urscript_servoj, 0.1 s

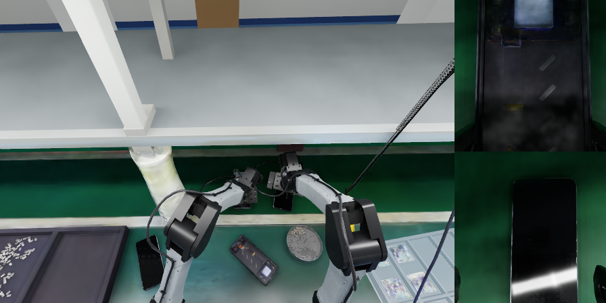R joints 8 106 72 -28 8 22, 443 -188 84, 49 -7 -87, -26 -96 -6, 97. L joints -34 123 83 -24 -13 -31, 433 -11 23, 48 -4 -87, 0 -100 5, 80. Camera -54 38 839, 68 1 -74, 0 -100 -2
servoj([0.1434, 1.8491, 1.2605, -0.4821, 0.1428, 0.3896]) # right
rq_move(2) # right
servoj([-0.5859, 2.1426, 1.4423, -0.4139, -0.2328, -0.5432]) # left
rq_move(48) # left

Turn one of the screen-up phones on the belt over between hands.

servoj([0.1328, 1.9300, 1.2143, -0.3684, 0.2069, 0.3817]) # right
rq_move(1) # right
servoj([-0.5895, 2.1722, 1.4373, -0.3965, -0.2613, -0.5426]) # left
rq_move(90) # left
